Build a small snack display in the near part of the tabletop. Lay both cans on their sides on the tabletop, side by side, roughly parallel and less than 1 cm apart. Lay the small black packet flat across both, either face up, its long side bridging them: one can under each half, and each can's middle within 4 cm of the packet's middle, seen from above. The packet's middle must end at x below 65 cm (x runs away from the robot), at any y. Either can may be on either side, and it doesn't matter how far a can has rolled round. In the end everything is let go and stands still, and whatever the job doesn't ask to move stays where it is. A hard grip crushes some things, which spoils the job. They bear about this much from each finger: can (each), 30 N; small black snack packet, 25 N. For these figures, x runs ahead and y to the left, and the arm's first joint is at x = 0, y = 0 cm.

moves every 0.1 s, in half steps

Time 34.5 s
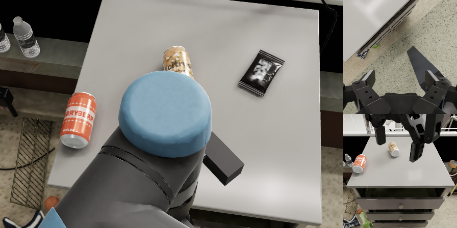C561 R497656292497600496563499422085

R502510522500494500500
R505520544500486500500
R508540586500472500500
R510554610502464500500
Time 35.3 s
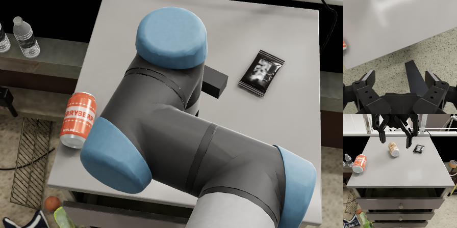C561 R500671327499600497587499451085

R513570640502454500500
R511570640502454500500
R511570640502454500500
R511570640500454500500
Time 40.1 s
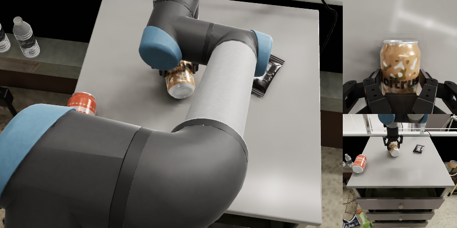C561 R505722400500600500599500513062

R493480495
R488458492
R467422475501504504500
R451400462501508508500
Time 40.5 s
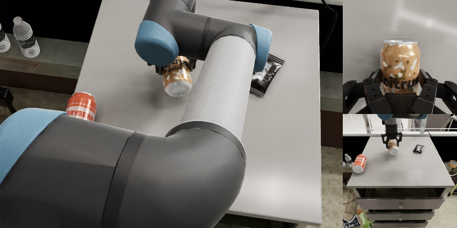C561 R502714398499600499599501512062

R417408439500512512500
R398432426500514512500
R382464414500516514500
R382478412501518516500
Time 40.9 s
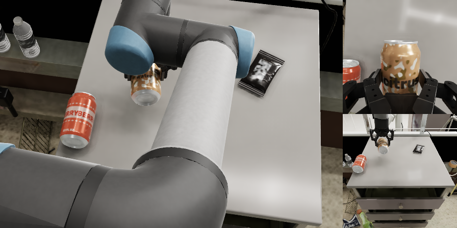C561 R484705384491600499600509503062

R391490421502516514500
R405494431502514512500
R433494452503508508500
R452494468501506506500
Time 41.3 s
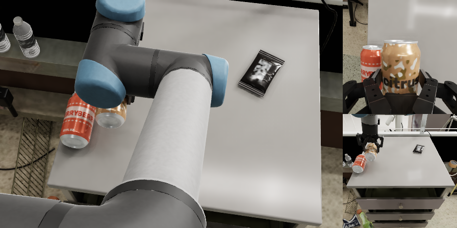C561 R469706372484599500599516495062

R478492488
R489492496
R498490502
R500490502
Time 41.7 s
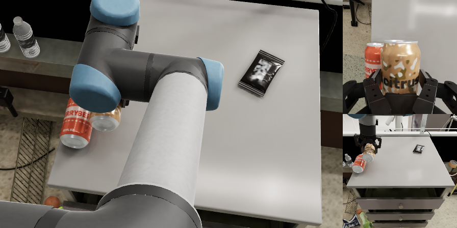C561 R467705371483599500598517495062

R500492500
R500496500
hold
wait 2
R501514494502502512500
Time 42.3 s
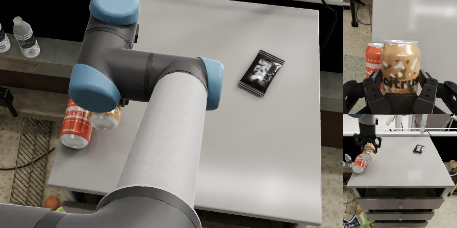C561 R467705371482598501598518495062

R502528488502506524500
R503548481503508542500
R503556479504510550500
R501566482504508546500
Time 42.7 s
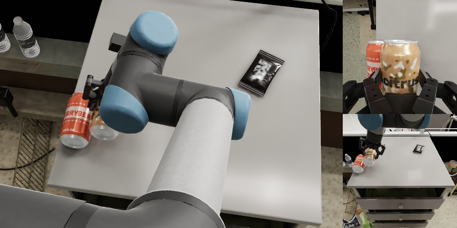C561 R466712368459591505591541491062

R496566487504506538500
R497552494501502520500
R499536496500502510500
R502520498
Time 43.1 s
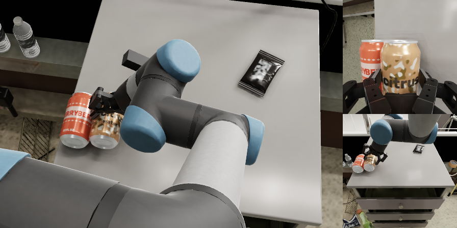C561 R466720367448585507584553490062

R502516498
R502514498498500500508
R502512500498500500508
R502510500498500500507
